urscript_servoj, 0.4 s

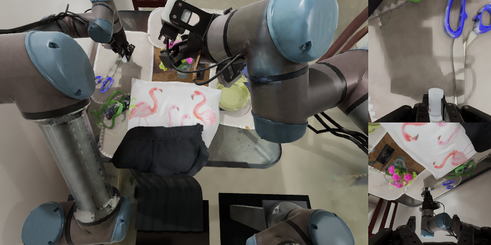R joints 113 -103 113 -147 -73 -14, 418 39 416, 54 54 -65, -71 71 0, 64. L joints -84 -130 -79 -62 90 22, 721 315 39, 0 0 -100, 26 97 -1, 20. Camera 74 5 760, 39 1 -92, 3 -100 0
servoj([1.9792, -1.8013, 1.9716, -2.5646, -1.2813, -0.2384]) # right
rq_move(69) # right
servoj([-1.4606, -2.2603, -1.3869, -1.0770, 1.5757, 0.3840]) # left
rq_move(196) # left

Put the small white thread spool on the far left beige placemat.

rq_move(68) # right
servoj([-1.4603, -2.2721, -1.3931, -1.0581, 1.5770, 0.3792]) # left
rq_move(255) # left
